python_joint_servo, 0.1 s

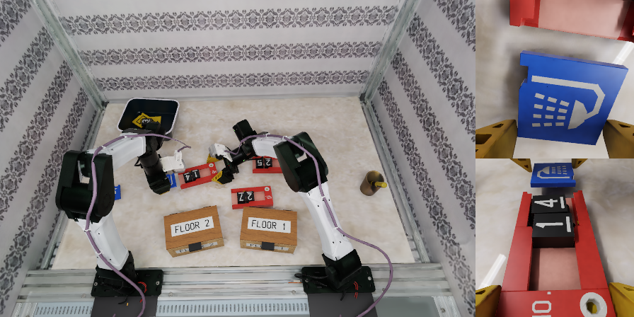R joints 29 141 97 -20 -62 -60, 375 71 16, -25 87 -43, 96 27 0, 70. L joints -11 107 71 -53 1 56, 325 248 29, 0 0 -100, -91 -42 0, 58. Camera -167 -41 893, 56 2 -83, -1 -100 -3
right.servo_j([0.511, 2.468, 1.700, -0.350, -1.078, -1.054])
right.gripper.move(0.070)
left.servo_j([-0.184, 1.869, 1.233, -0.933, 0.014, 0.975])
left.gripper.move(0.058)

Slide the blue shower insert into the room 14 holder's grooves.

right.gripper.move(0.059)
left.servo_j([-0.201, 1.880, 1.239, -0.928, 0.013, 0.955])
left.gripper.move(0.047)
